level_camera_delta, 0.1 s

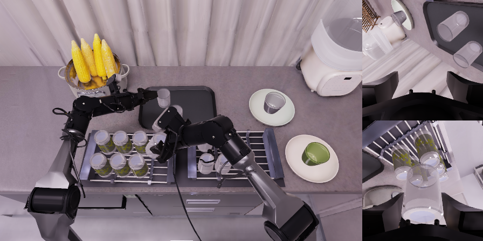R -72 622 293, -69 70 18, -45 -23 -86, 55. L -125 637 477, 77 41 50, -59 75 30, 84. Camera 859, -1 86 51, 100 1 0

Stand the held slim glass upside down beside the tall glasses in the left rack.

R491530502512494482485 L501532525517506520501
